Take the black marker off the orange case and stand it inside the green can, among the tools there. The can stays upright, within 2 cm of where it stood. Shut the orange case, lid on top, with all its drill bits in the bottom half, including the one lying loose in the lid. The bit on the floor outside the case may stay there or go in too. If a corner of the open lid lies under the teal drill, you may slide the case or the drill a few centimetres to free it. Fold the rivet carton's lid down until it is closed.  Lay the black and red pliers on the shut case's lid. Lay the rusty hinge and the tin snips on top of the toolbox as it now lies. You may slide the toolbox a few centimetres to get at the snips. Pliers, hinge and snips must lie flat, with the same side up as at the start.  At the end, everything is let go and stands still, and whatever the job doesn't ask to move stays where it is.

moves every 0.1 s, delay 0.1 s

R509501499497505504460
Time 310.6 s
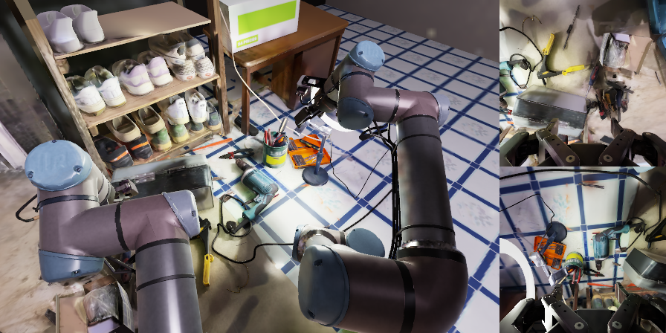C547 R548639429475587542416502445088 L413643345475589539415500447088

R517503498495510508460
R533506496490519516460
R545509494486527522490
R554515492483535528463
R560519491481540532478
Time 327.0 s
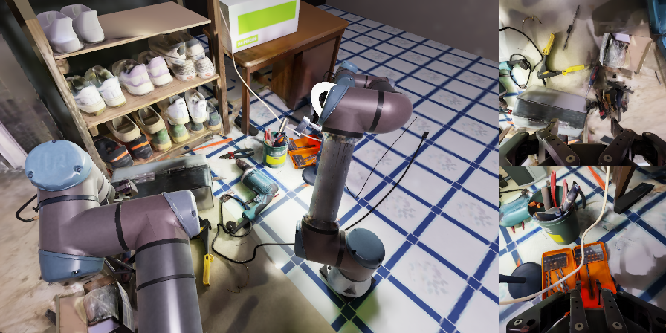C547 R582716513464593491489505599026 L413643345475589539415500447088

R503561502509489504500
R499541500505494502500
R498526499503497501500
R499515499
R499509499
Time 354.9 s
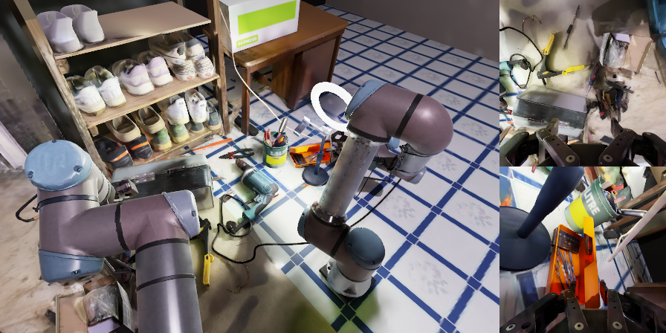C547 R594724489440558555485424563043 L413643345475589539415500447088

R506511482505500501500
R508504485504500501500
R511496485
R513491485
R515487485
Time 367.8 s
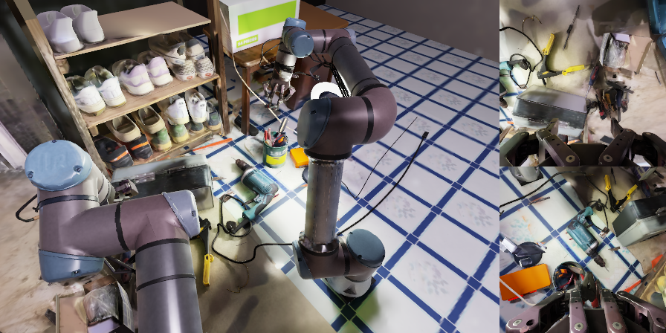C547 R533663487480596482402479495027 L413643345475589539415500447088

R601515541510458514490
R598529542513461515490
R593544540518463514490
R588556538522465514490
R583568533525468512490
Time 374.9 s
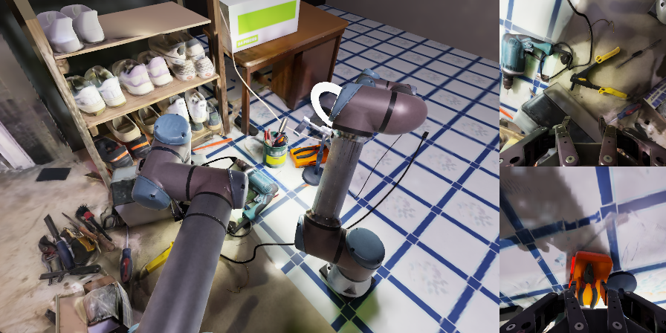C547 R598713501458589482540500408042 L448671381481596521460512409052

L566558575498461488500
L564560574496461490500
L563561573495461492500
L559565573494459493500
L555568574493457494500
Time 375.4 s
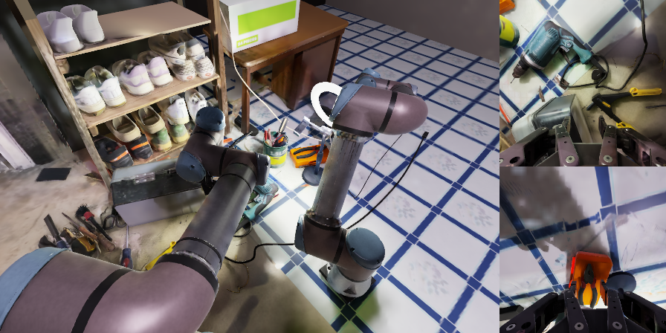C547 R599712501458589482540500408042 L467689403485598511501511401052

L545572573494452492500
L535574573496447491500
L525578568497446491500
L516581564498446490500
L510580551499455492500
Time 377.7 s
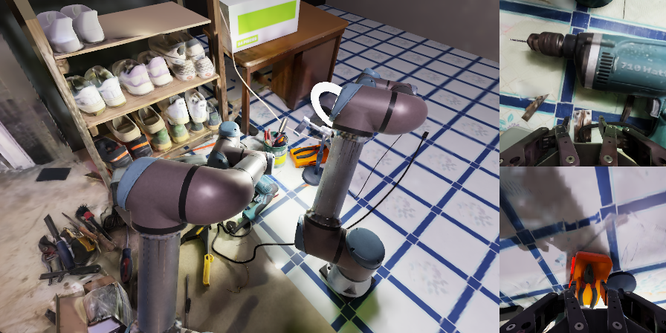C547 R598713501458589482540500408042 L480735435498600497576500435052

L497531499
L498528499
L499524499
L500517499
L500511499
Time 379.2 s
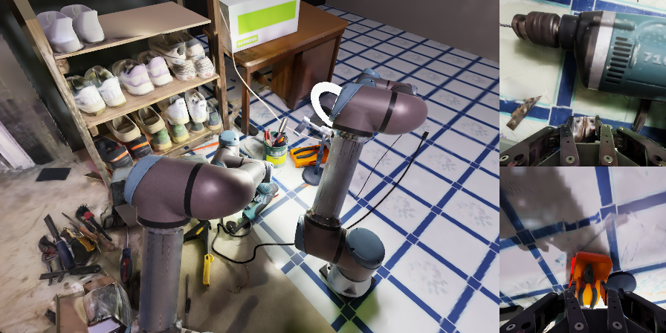C547 R598713501458589482540500408042 L480744435498600497577500436039

L500497499
L500497499
L500497499
L500497500
L500497500
L500498501
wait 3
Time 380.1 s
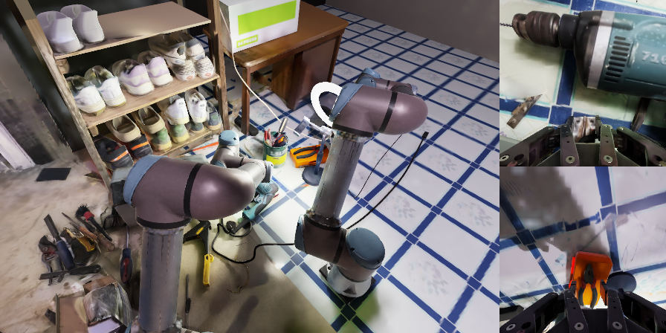C547 R598713501458589482540500408042 L480744435498600497577500436039

hold
L498499507
L497499513
L495499524
L494502534
L495495534
L495489531
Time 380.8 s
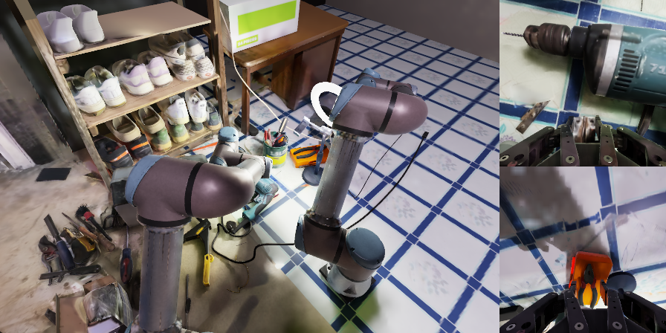C547 R598713501458589482540500408042 L479743441498600498577500436039

L496469523
L497452517
L501431510500503501490
L506414505501505502490
L511402500501510503490
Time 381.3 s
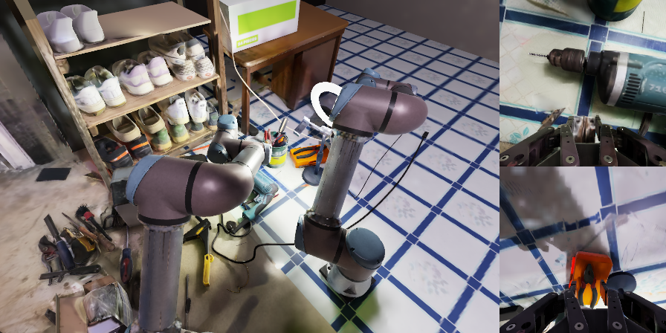C547 R598713501458589482540500408042 L478730447498600497576500435039

L517396496501514504490
L511400493499520504490
L504406492497526503490
L486418490496530501490
L470428488495532499490
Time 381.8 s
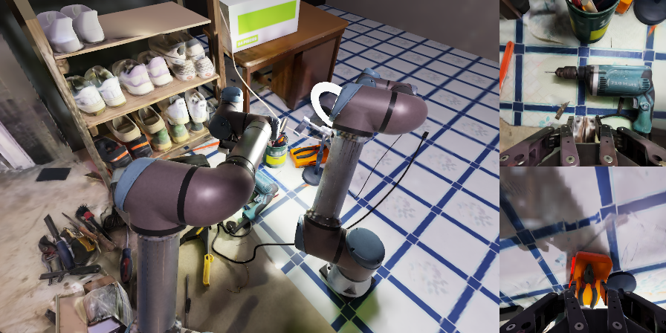C547 R598713501458589482540500408042 L481700446494600497562502422039

L446443486497529497490
L428456483499525496490
L420471483500522497490
L417483484502520497490
L428499486502517498490
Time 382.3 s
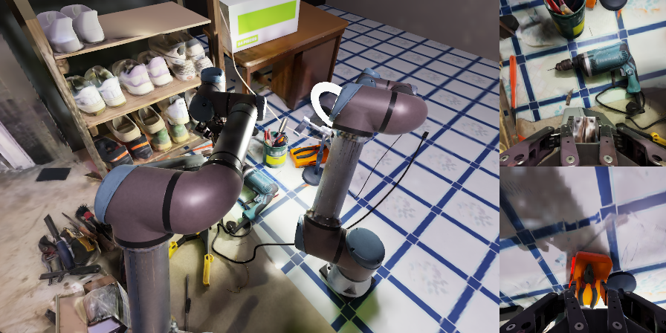C547 R598713501458589482540500408042 L463685442496600497538499408039

L441512489501515499490
L460524492501510500490
L475532495500506500490
L486531497500503500490
L493529498
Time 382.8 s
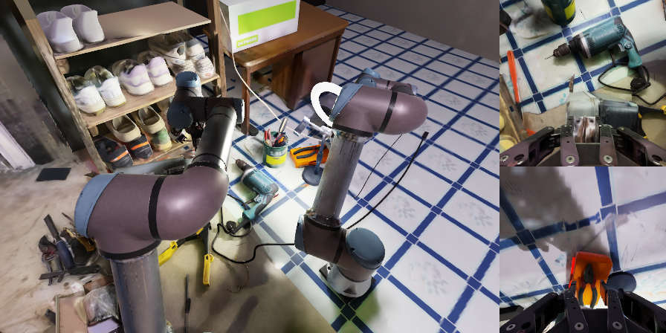C547 R598713501458589482540500408042 L449690440497600499527500404039

L496522499
L498516499
L499511499499500500514
L499508499499500500513
L500506499499500500513
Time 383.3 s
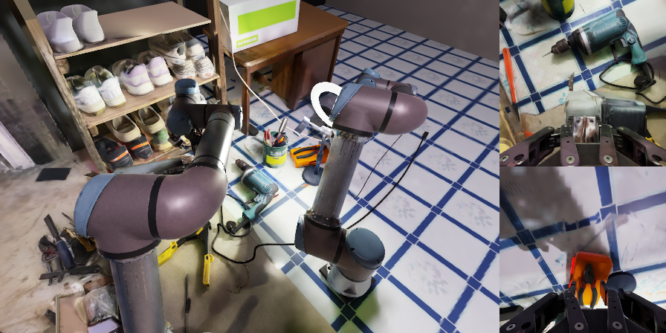C547 R598713501458589482540500408042 L448694440497600499526500404039

L500505499500500500513
L500503499500500500513
hold
hold
hold
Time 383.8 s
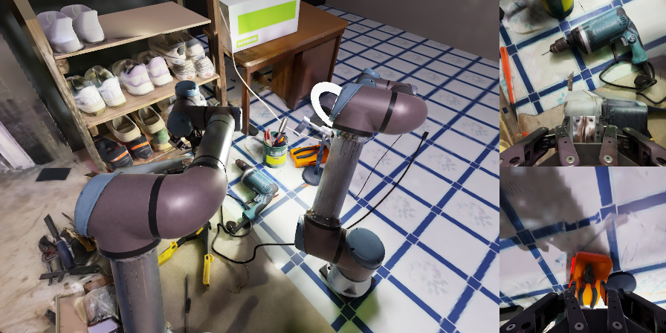C547 R598713501458589482540500408042 L448696439497600499526500404052

hold
L500498500
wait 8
L500495501
L500489501
L500476501500500500469
L500464501500500500469
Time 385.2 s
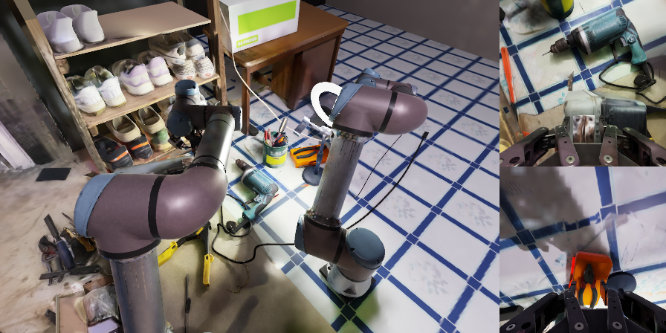C547 R598713501458589482540500408042 L448694439497600499526500404052

L491460497501493499469
L482459494502487499490
L464465488504474497479
L449471483506463495494
L432479474506456494500
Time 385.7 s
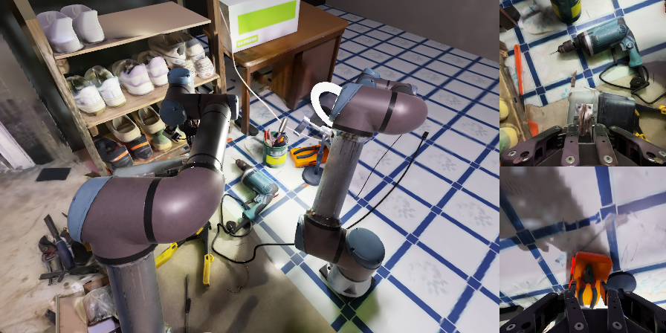C547 R598713501458589482540500408042 L443682438498600501539501408021

L419486466505452493500
L409496457502454494500
L404501451500457495500
L401507445497462496500
L401510442495466497500
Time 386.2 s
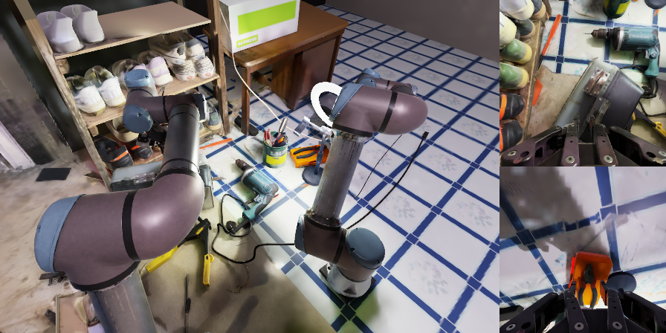C547 R598713501458589482540500408042 L417679426503600505577501436021

L401513439494470498500
L402516438493473499500
L402520438493474499500
L402523439493475499500
L402528442496475497500
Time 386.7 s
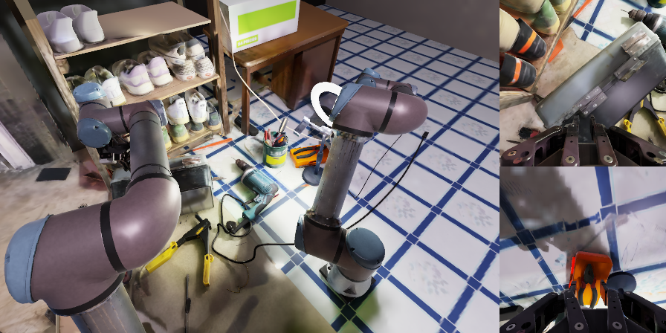C547 R598713501458589482540500408042 L387683408504600500592496462021

L403532444498475496500
L410540453503475494500
L418546462507475493500
L430560476512474491500
L440573487515473489500
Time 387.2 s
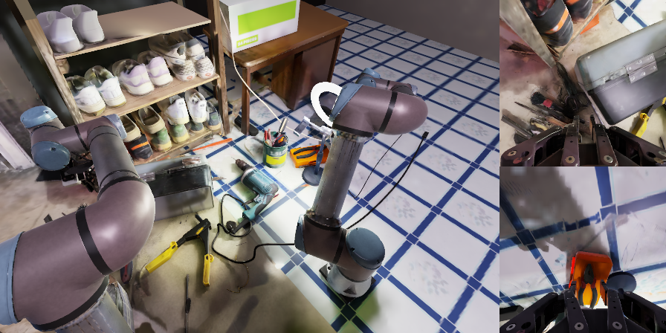C547 R598713501458589482540500408042 L360693394509600503599492487021

L459583496507473494500
L473589503498472498500
L488588505491476502500
L497585506487480504500
L502572505488487504500
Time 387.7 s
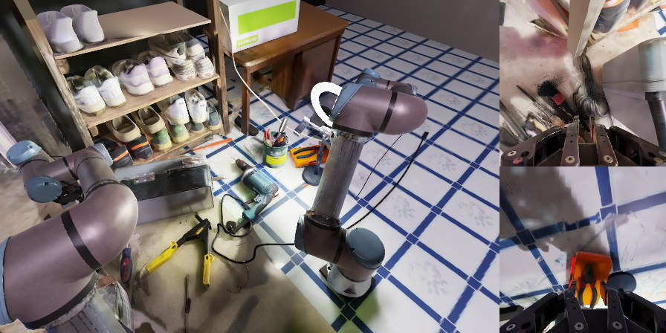C547 R598713501458589482540500408042 L350717394510599508598489514021

L504560504491492503500
L504542502494495502500
L503528501497497501500
L502517500
L502511499
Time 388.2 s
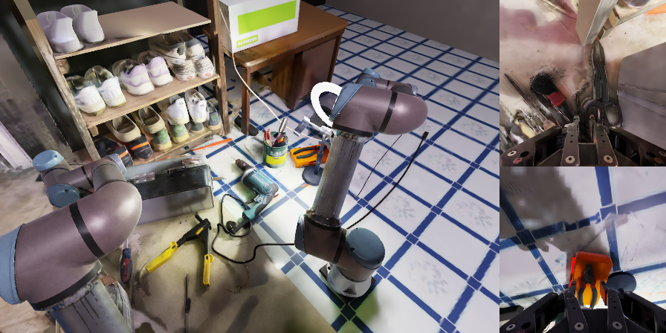C547 R598713501458589482540500408042 L350730395507600502597493522021

L502507499
L502506499
L501505499
L501503500
hold
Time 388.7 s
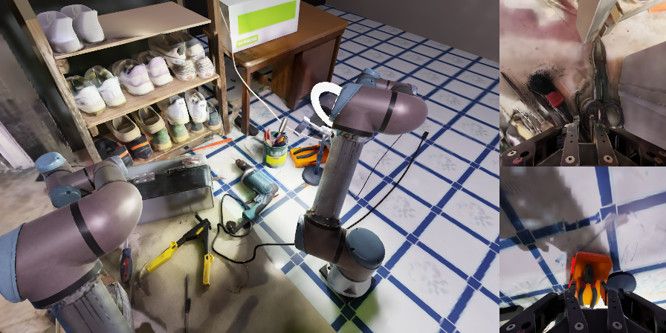C547 R598713501458589482540500408042 L351732395507600502597493522021

hold
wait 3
L502508499500498500500
L505517499500496500500
L505524499500496500500
L505528499500496500500
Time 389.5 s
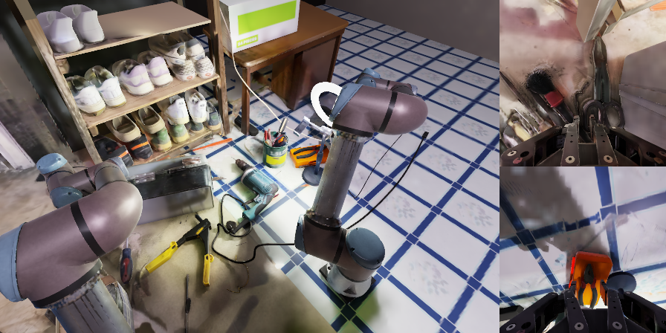C547 R598713501458589482540500408042 L351734395507600502597493524021

L504526499
L503523500
L502517500
L501511500
L501507500
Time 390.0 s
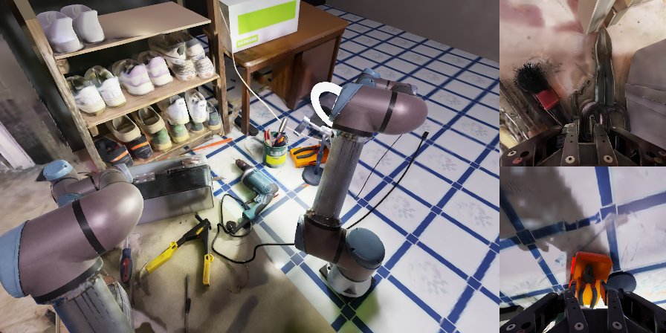C547 R598713501458589482540500408042 L353741395507600502596493526021

L500505499
L500504498499500500479
L500501499500500500479
L500500499500500500479
hold
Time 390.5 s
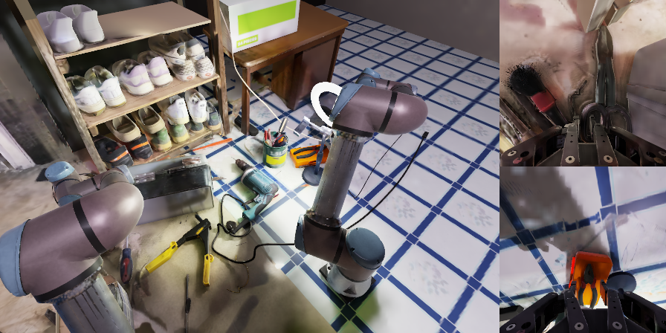C547 R598713501458589482540500408042 L353742395507600502596493526014

L500499500500500500487
L500499500500500500486
L500499500500500500486
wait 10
L499494496
L498488492
L497477485
L495467479
L494450477
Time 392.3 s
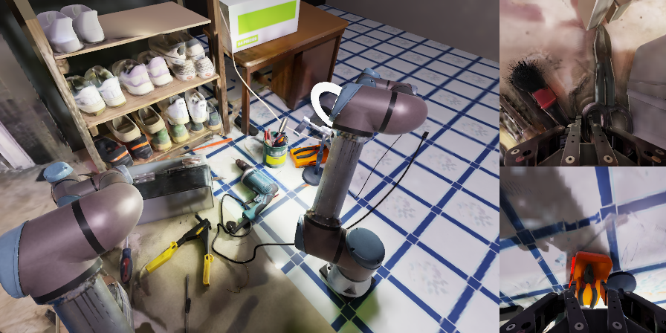C547 R598713501458589482540500408042 L352740392507600501596493526013

L493437475
L492425478
L491416481
L489406490502505500490
L489400497504510500490
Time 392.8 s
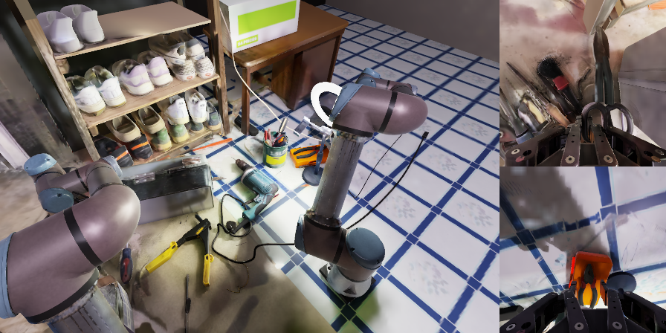C547 R598713501458589482540500408042 L350721386508600501596492526013

L486404505507520499490
L483409511510528499490
L486420520510537500490
L489430527510543501490
L504440538507548503490
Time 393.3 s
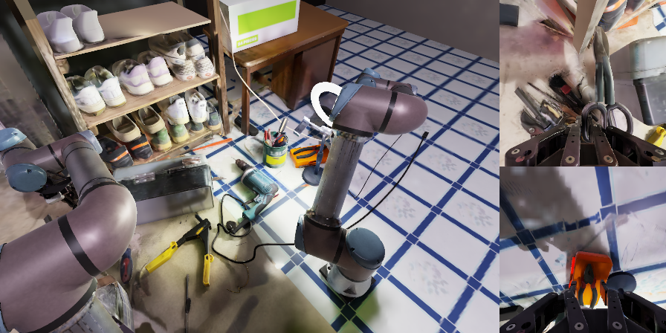C547 R598713501458589482540500408042 L346694389509599506600491500013

L517450547503551505490
L537457558500553506490
L552462566498554508490
L563468572497555507490
L570474575496556506490
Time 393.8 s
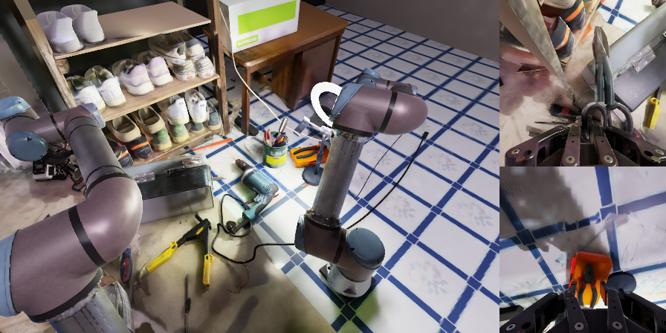C547 R598713501458589482540500408042 L354681404507600503586496448013

L566482570495555504490
L561489565495553503490
L550502554495546502490
L541512545496540501490
L529520532497529500490
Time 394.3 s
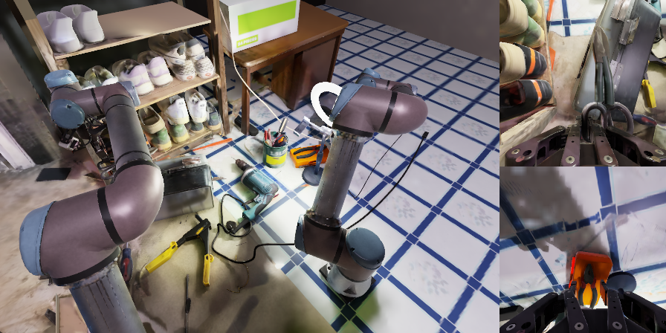C547 R598713501458589482540500408042 L372679424503600495547495412013

L520524521498520500490
L512519513499512500490
L506513507499506500490
L503508504500503500490
L502503502
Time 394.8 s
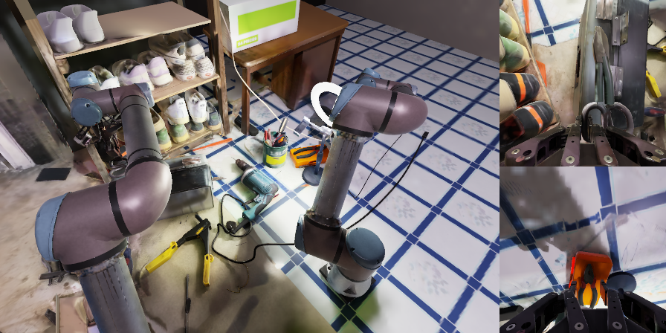C547 R598713501458589482540500408042 L377684429502600493532493406013

L501501501
hold
hold
L501498501
L501498500
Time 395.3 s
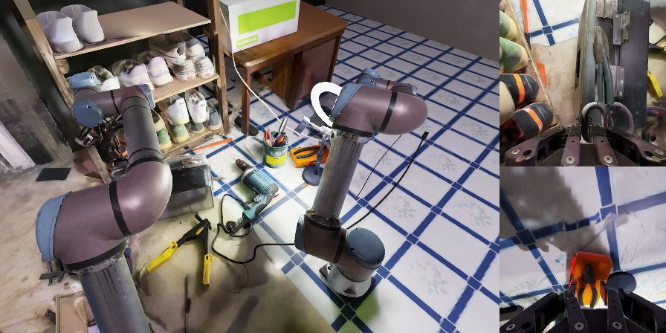C547 R598713501458589482540500408042 L377685429502600493531493405013

L501497500
L500498500
L500498500
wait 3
L500508500
L500517500
L499522500
L500526500
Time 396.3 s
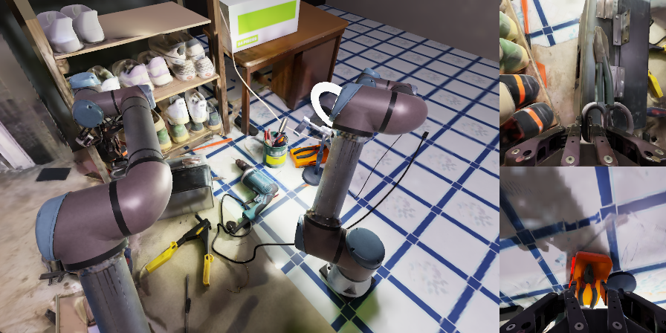C547 R598713501458589482540500408042 L377687429502600494531493405013

L500524500
L500522499
L500516499
L500511499
L499507500499500500514
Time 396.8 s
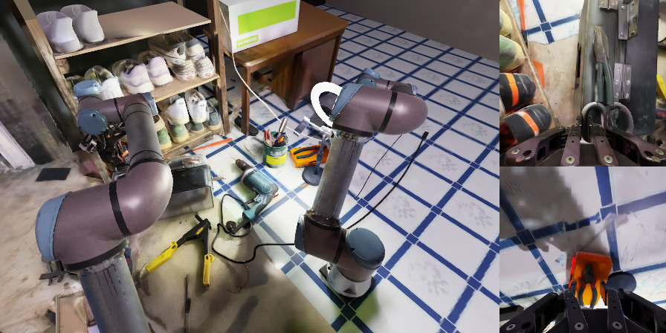C547 R598713501458589482540500408042 L377692429502600494531493405013

L499505500499500500509
L499503500499500500509
L499503500499500500509
L500503500499500500506
hold
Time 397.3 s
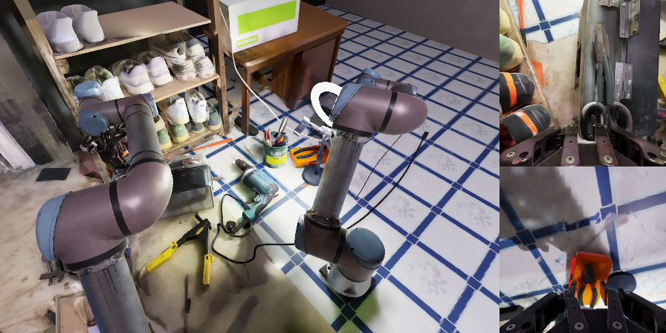C547 R598713501458589482540500408042 L377693429502600493531493405022

hold
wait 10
L500494500
L499490500
L499477501
L499465501
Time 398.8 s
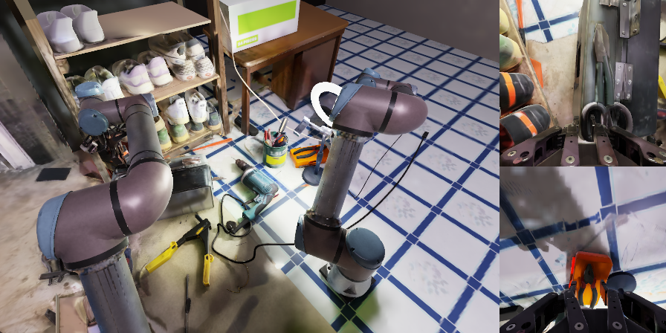C547 R598713501458589482540500408042 L377692429502600493531492405022

L498462492501500499500
L497464483501499498500
L495470459503498496500
L492476439504497495500
L491485418504497493500
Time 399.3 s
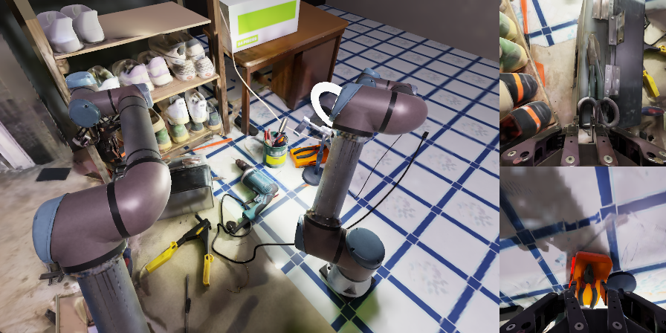C547 R598713501458589482540500408042 L376682424504600494532493406022

L489492403505496492500
L488497394505496492500
L487502389506496492500
L487506387506496492500
L487509386506497492500
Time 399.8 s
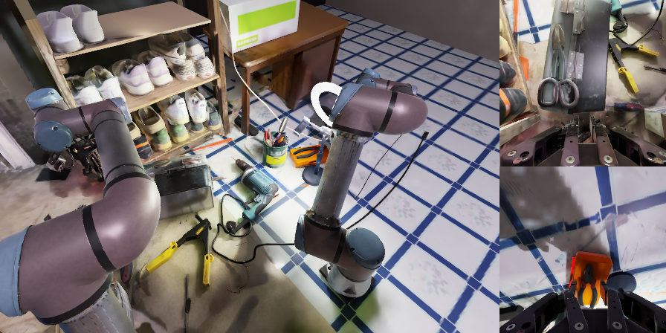C547 R598713501458589482540500408042 L372680394512599500535496407022

L486513386505497492500
L485516386505498492500
L484518387505498492500
L484520387506498492500
L484521387506498491500
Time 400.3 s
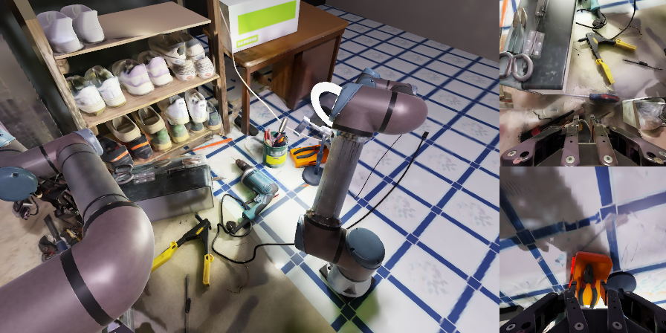C547 R598713501458589482540500408042 L367684360520598506538498407022

L483521387506497491500
L483521387505497490500
L483521387505496489500
L486523389505496489500
L489525391505496489500
